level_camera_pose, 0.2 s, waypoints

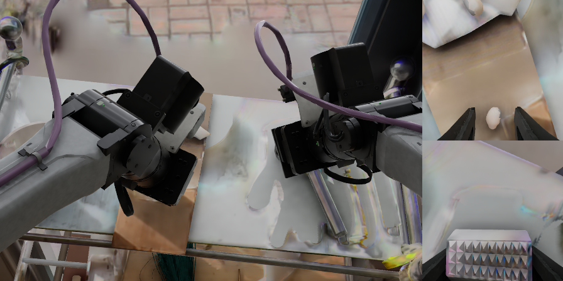R 173 696 472, -16 87 47, 94 -1 34, 60. L -22 681 407, 18 91 37, 90 0 -44, 31. Camera 714, 5 82 56, 100 -6 0
R543674368484587547594499534060 L495670352518591537590500456031

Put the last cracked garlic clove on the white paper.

R543675368483587546594500535040 L494672351517592535590500456032
